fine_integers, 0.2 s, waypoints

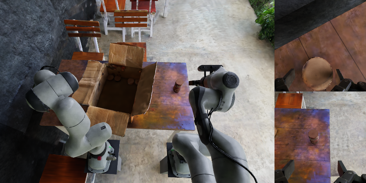R 356 -338 399, 50 -1 -87, 3 -100 3, 87. L 387 711 56, 12 26 -96, 88 -48 -1, 83. Camera -188 20 1242, 49 2 -87, 5 -100 0
35583,-33827,39888,30177,525,8036,8734,38659,71062,5625,-25436,-15137,-3586,8344

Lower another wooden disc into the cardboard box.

35585,-33824,39892,30177,526,8039,8731,39144,71056,5531,-25449,-15179,-3833,8397
